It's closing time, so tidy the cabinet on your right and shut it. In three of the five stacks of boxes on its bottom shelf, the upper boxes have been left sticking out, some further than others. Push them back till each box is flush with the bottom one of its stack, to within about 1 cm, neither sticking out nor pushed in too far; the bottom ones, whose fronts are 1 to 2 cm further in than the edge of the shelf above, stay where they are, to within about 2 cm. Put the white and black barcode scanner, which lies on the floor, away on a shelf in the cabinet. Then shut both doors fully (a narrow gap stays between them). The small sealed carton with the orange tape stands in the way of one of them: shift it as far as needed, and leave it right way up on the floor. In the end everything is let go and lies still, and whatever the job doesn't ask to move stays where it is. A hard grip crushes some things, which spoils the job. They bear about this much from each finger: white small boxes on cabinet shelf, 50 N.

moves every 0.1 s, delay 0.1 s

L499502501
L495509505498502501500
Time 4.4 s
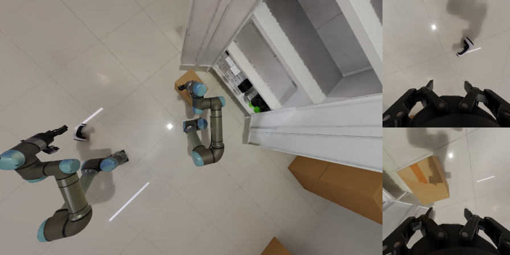C601 R530723337482589543408500461087 L317721247483588545407501463088

L490519510495505503500
L483530514491508504500
L478539516489510505500
L472548516488511504500
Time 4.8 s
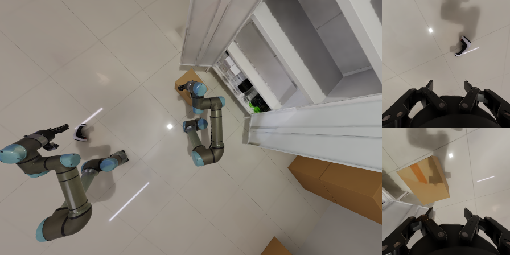C601 R530723337482589543408500461087 L312729251482590539405495470088

L468557515487513504500
L464564511486514503500
L461570506485516502500
L460574500485517500500
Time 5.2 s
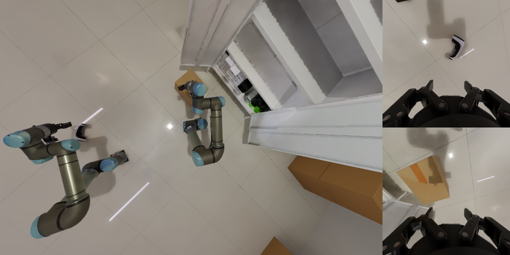C601 R530723337482589543408500461087 L300749256483595527402486488088

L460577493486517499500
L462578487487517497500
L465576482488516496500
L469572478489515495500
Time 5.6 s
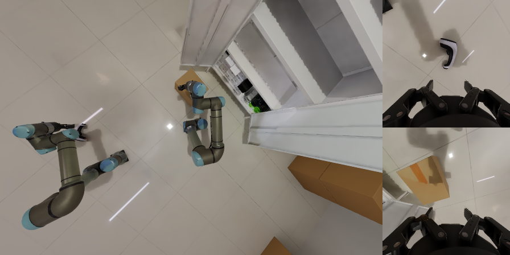C601 R530723337482589543408500461087 L286777253489599513401488511088

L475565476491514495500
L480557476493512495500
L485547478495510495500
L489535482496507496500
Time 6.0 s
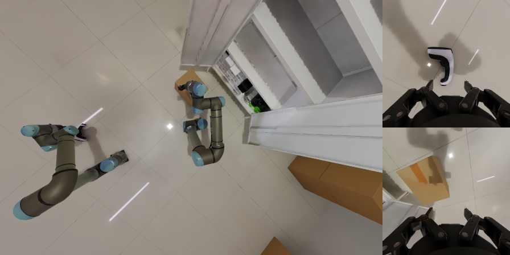C601 R530723337482589543408500461087 L277800244497600503404496529088

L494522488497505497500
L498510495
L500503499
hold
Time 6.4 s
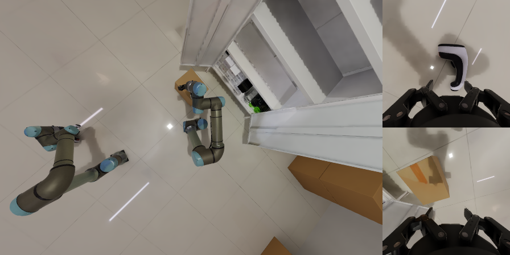C601 R530723337482589543408500461087 L275808241500600500406500534088

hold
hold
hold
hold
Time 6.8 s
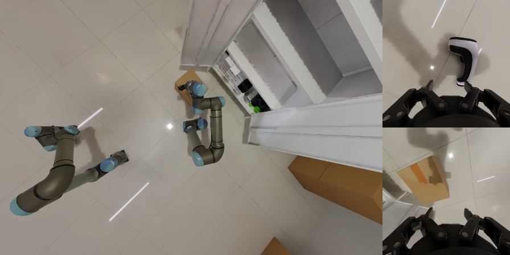C601 R530723337482589543408500461087 L275808241500600499406501534088

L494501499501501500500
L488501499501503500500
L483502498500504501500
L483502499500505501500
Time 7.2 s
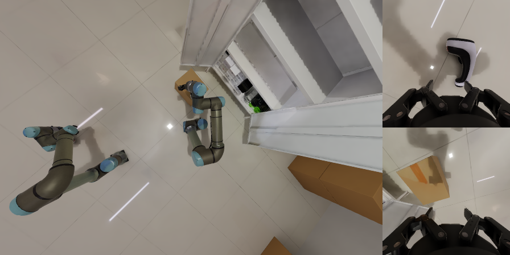C601 R530723337482589543408500461087 L272808240500600500407500536088

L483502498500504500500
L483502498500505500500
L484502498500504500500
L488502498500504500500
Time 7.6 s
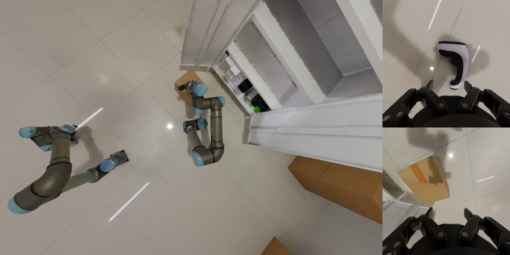C601 R530723337482589543408500461087 L266809240500600500409500542088

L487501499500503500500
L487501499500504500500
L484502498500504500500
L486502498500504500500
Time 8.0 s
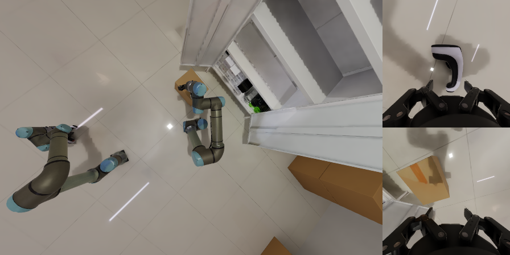C601 R530723337482589543408500461087 L261809239500600500411500546088

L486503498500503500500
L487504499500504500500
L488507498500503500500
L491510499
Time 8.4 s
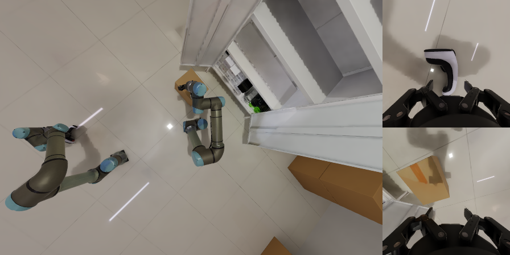C601 R530723337482589543408500461087 L256811239500600500413500550088

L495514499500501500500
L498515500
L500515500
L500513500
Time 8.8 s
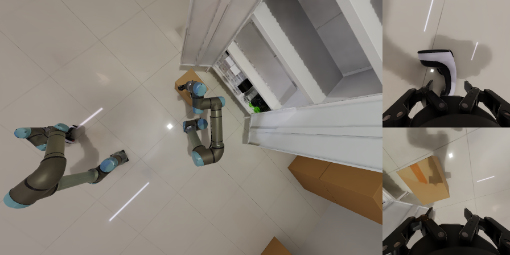C601 R530723337482589543408500461087 L255815239500600500414500551088

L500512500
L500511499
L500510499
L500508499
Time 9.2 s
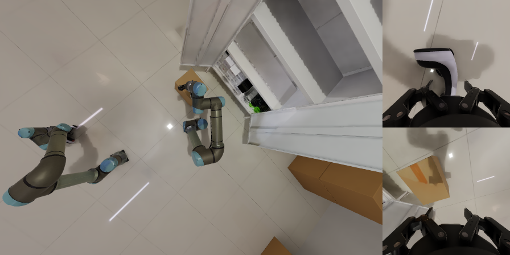C601 R530723337482589543408500461087 L255819239500600500414500551088

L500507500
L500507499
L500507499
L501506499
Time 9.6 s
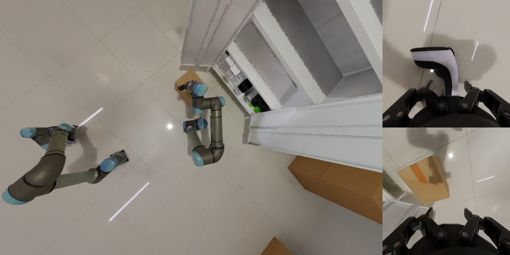C601 R530723337482589543408500461087 L254822239500600500414500551088

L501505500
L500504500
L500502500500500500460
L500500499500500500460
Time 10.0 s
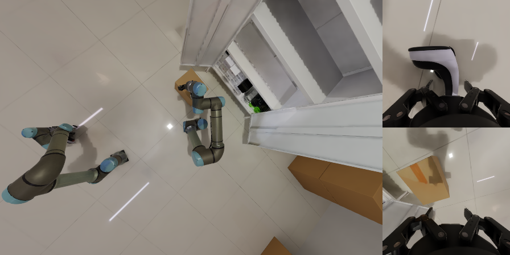C601 R530723337482589543408500461087 L255824239500600500414500551087

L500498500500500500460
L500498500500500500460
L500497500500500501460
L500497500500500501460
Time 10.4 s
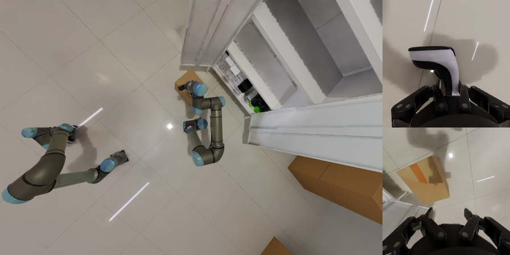C601 R530723337482589543408500461087 L255823238501600500414501551045

L500491500500500501460
L500487500500500500460
L499488500500500500460
L499495500
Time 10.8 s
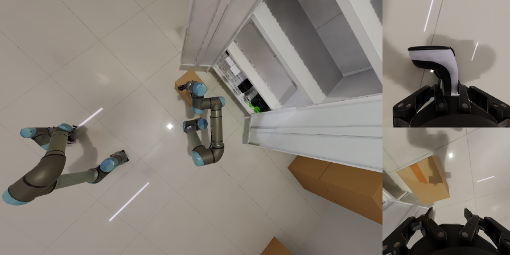C601 R530723337482589543408500461087 L255821238500600500414500551043

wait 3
L501498502
L503497508
L507494518500498500490
L512491528500497500490
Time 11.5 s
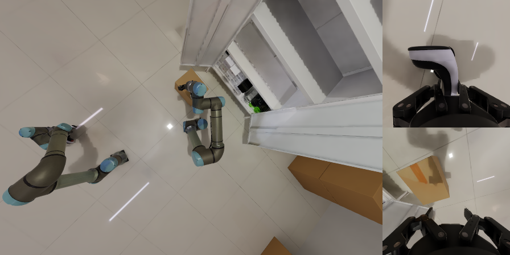C601 R530723337482589543408500461087 L255819240500600500414500551043

L517489536500496500490
L523486543500496500490
L528483550500494500490
L535480556500493500490
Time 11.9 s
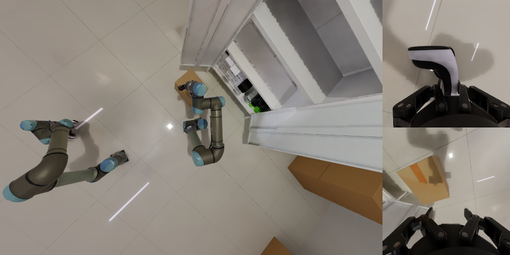C601 R530723337482589543408500461087 L262815253500600499412501547043

L542478560500493501490
L550476562500493501490
L557474563500492501490
L565472563501491500490
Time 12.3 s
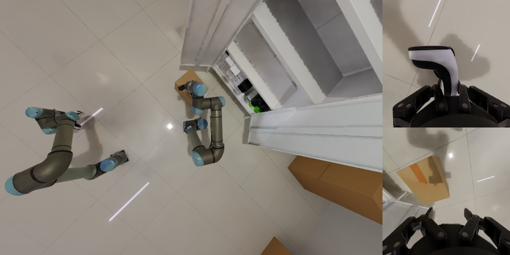C601 R530723337482589543408500461087 L278808275500600499408500538043

L573470562501491500490
L580469559500491500490
L587467555500490500490
L592466549500490500490
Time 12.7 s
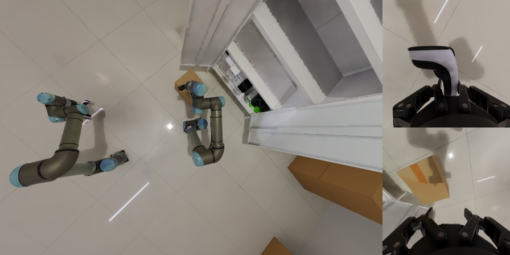C601 R530723337482589543408500461087 L305797298500600500404500527043

L597465542500490500490
L601465535500490500490
L603464527500490500490
L604464520501490500490
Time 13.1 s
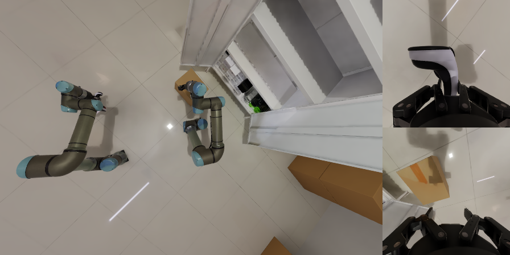C601 R530723337482589543408500461087 L340784313500600499401500515043

L603464512501490500490
L601466504500491500490
L597467497500491500490
L592468492500492500490
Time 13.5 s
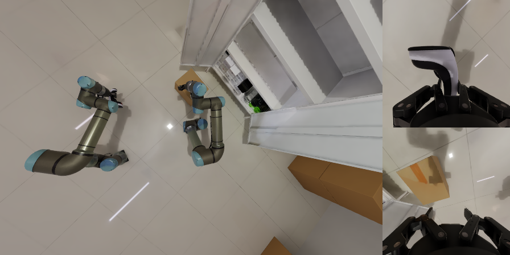C601 R530723337482589543408500461087 L378772317500600500400500502043

L586469486500492500490
L579471483500493500490
L572473480500493500490
L564476479501493500490
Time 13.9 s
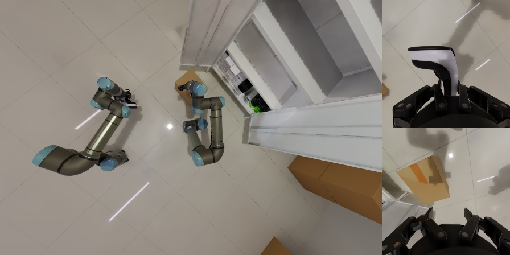C601 R530723337482589543408500461087 L409761313500600499400500493043

L555478479500494500490
L545482481500495500490
L536485484500497500490
L526491487
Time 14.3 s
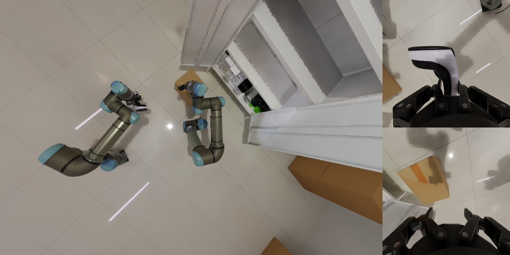C601 R530723337482589543408500461087 L428754306500600500401500485043

L515494492500499500490
L506496497
L501498499
hold
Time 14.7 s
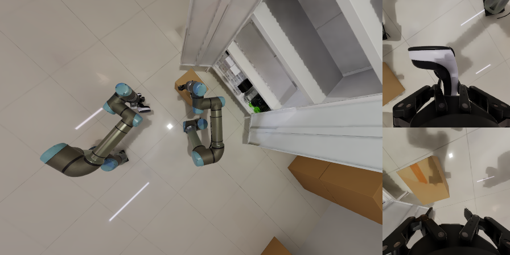C601 R530723337482589543408500461087 L434752303500600500401500484043

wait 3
R493503500500497501500
R473509497500488503500
R445519492500475507500
R420526482500464510500
R404529470501456514500
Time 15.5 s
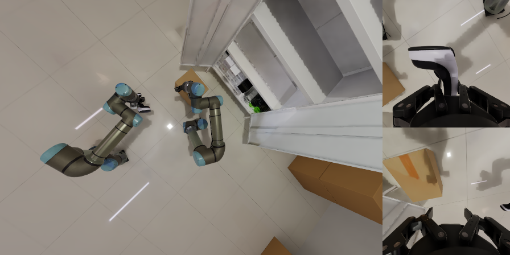C601 R518727335469587538417495444087 L434752303500600500401500484043

R397528454503451516500
R399525439504449519500
R408520427505450520500
R423513423505455521500
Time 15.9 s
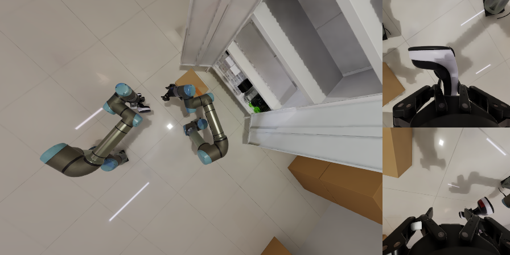C601 R482737318436576511467486407087 L434752303500600500401500484043

R441508427505462520500
R459504440504471517500
R477502461503482511500
R491501482501492505500
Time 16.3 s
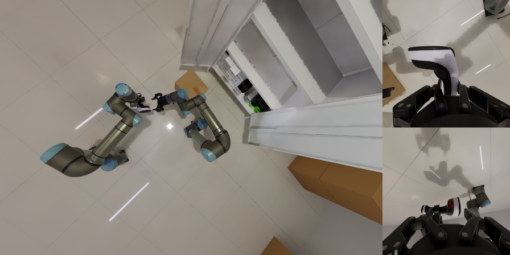C601 R461740293421559482515489402087 L434752303500600500401500484043

R498501495
hold
hold
hold
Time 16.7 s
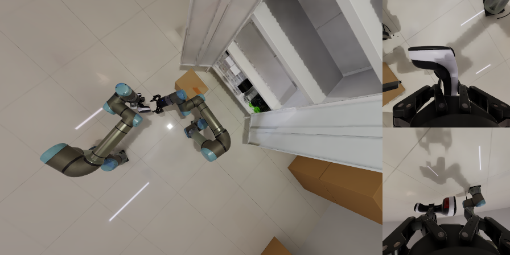C601 R460740290421557479519490402087 L434752303500600500401500484043

hold
R495504498
R491507496
R488510495
R488509495
R487509494
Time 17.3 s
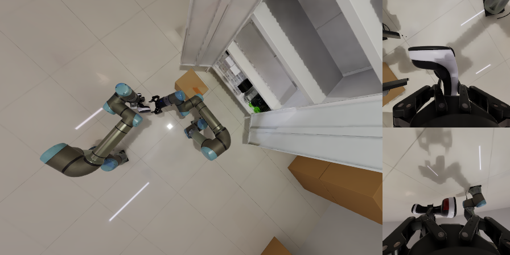C601 R457742289421557479519490402087 L434752303500600500401500484043

R487509494
R488510494
R493507497
R493506497
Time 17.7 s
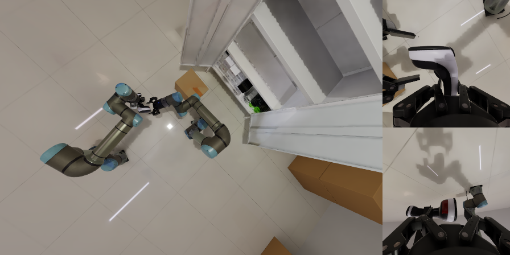C601 R452745287421557479519490402087 L434752303500600500401500484043

R492506497
R490508496
R491507497
R494505499
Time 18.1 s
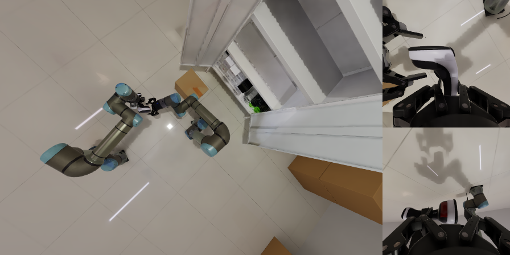C601 R449747286421557479519490402087 L434752303500600500401500484043

R496503499
R499501501501501500460
R500500500501501500460
R501500501500500500460
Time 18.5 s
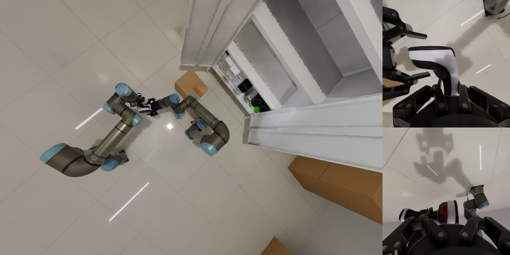C601 R448749285420557479519491402079 L434752303500600500401500484043

R500499500500500500460
R500499500500500500460
R500499500500500500460
R500499501500500500460 L500500500500500500540
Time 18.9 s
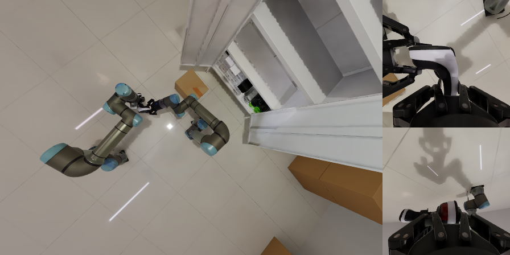C601 R448749285421557479519490402047 L434751303500600500401500484043

R500498501500500500460 L500499500500500500540
R500498500 L500496500500500500540
R500498500 L500492500500500500537
R501499500 L501487500500500500524
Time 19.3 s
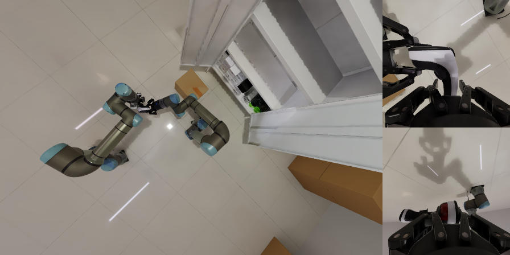C601 R448748285420557479519491402047 L434751303500600500401500484070

L500484500500500500511
R502499500 L500483500
R502500500 L500484501
R508499501 L500484501
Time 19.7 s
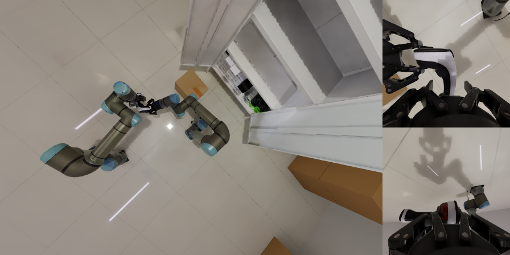C601 R448748286421557479519491402047 L434745303500600500401500484088

R512500502 L500485501
R514500502 L500486500
R512501502 L500488500
R511500502 L500489500
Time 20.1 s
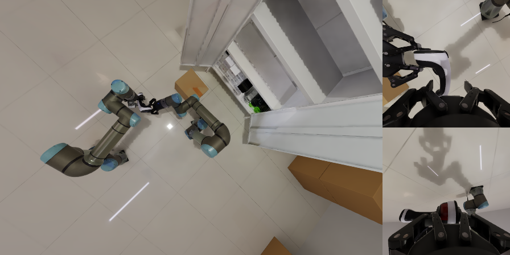C601 R452747286421557479519491402047 L434740303500600500401500484088

R510500502 L500491501
R509500501 L500491501
R509501501 L500492501
R508500501 L500493500
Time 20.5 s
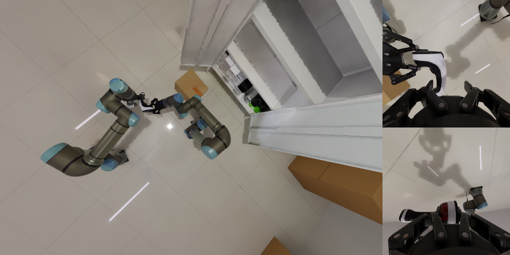C601 R456747287421557479519491402047 L434736303500600500401500484088

R507500501 L500494500
R506500501 L500495500
R506501501 L500495501
R505501501 L500496501
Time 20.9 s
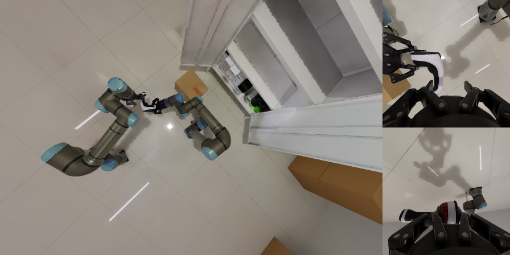C601 R458747287421557479519491402047 L434733303500600500401500484088

R504500500 L500496501
R504500500 L500496500
R503500500 L500498500
R504495501 L500494500
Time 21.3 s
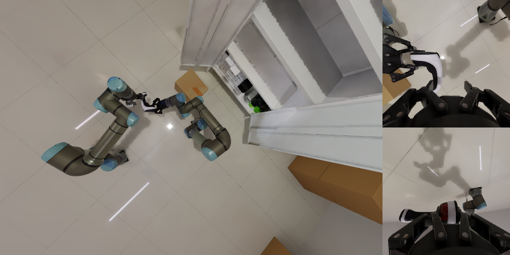C601 R459747288421557479519491402047 L434732303500600500401500484088

R505490501 L500489501
R504490501 L500490501
R501495500 L500496501
hold
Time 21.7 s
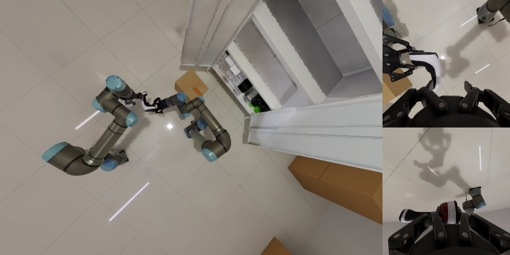C601 R461745288421557479519490402047 L434729303500600500401500484088

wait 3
R502500507500502499490
R508498526500508498490
R518495556500517496490
R532490585500527494490
R549485607500536492490
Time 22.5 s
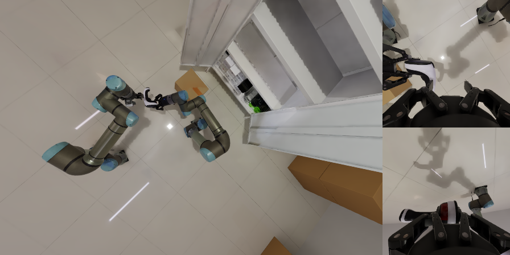C601 R465743301420560490505490401047 L434729303500600500401500484088

R571480622500544492490
R594474628500550493490
R568482582500534496490
R582477577500537496490
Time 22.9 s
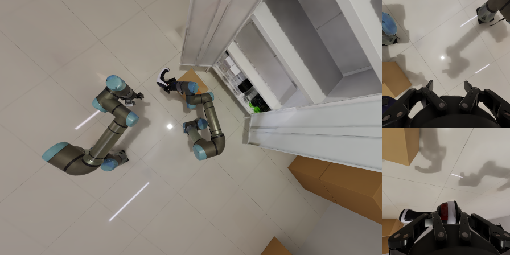C601 R490736343432567531452492413047 L434729303500600500401500484088

R609471580501544497490
R598473570501539497490
R606471554502539499490
R626464546502545500490
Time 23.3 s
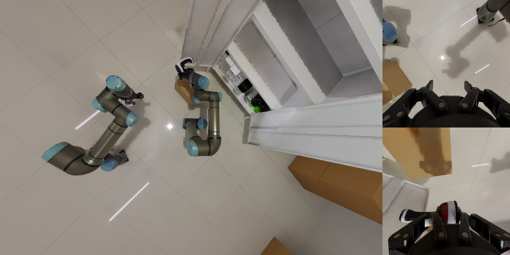C601 R523727369456569558417494444047 L434729303500600500401500484088

R613468540503540500490
R610467521503538500490
R619463508505541501490
R606466506505536501490
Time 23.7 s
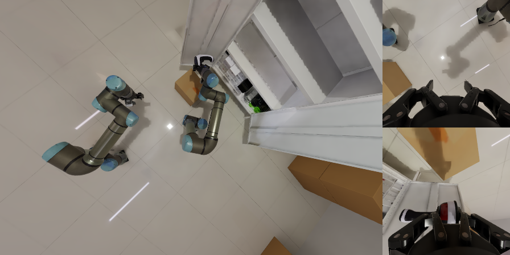C601 R565715381491566574400495492047 L434729303500600500401500484088

R592469493505532501490
R590468485506532500490
R610460476507539501490
R579470476507529500490
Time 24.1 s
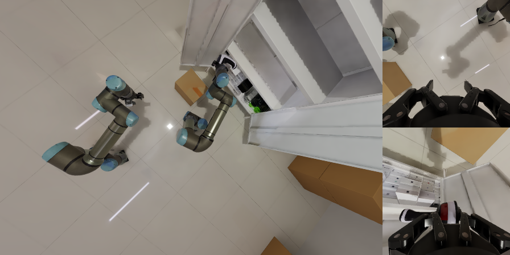C601 R603702379526561575408493537047 L434729303500600500401500484088

R547480482504518500490
R520492491502508500490
R505498497
hold
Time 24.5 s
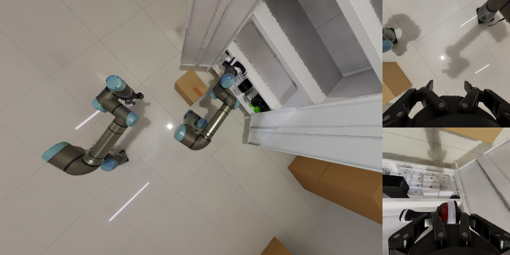C601 R620696374541557571418490556047 L434729303500600500401500484088

hold
hold
R509500508
R531498530
R561499558
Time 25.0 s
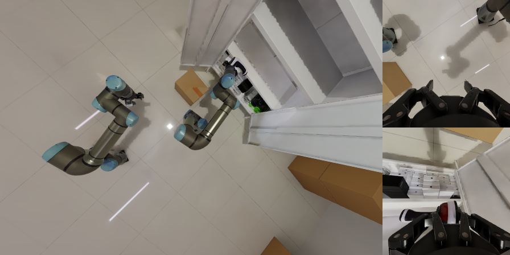C601 R622696375541557571418490556047 L434729303500600500401500484088

R587507576
R598518579
R592523567
R565520544
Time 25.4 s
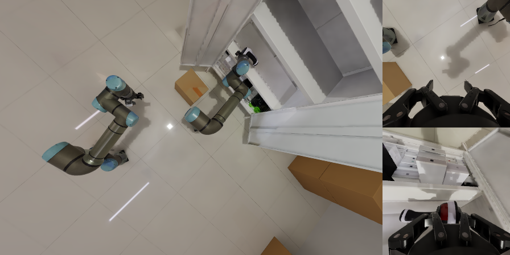C601 R652699401541557571418490556047 L434729303500600500401500484088

R531510519
R507503505
hold
hold
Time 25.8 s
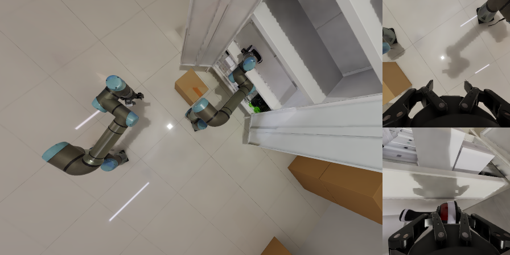C601 R664703409541557571418490556047 L434729303500600500401500484088

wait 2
R500503500
R500506500
R500508500
R500507500
R500507500
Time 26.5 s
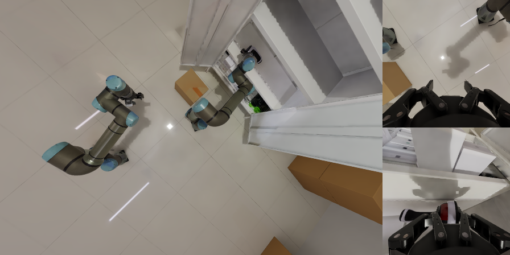C601 R664705409541557571418490556047 L434729303500600500401500484088

R500506500
R500505500
R500505500
R500505500500500500540
